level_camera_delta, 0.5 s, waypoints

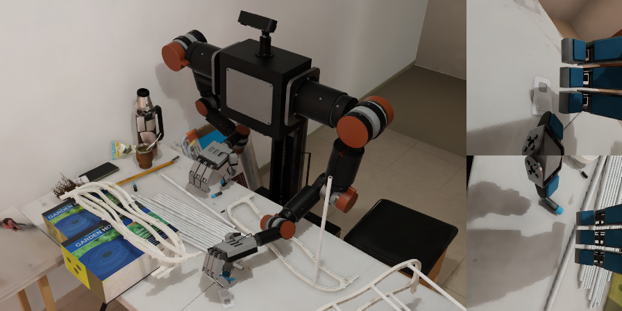R -77 1324 1712, -10 100 1, 91 8 40, 51, tips -99 -59 140, -108 -125 141, -82 -141 138, -55 -156 134. L -36 1320 1174, 7 90 -43, -49 -35 -80, 6, tips -100 75 129, -81 86 113, -56 102 111, -30 114 102. Camera 1380, 0 56 83, 100 0 0

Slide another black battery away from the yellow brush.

R432477509530504515581t498519508i457441496m459439497r461438498 L500500500500500500548t498487509i477538526m478539526r481537530
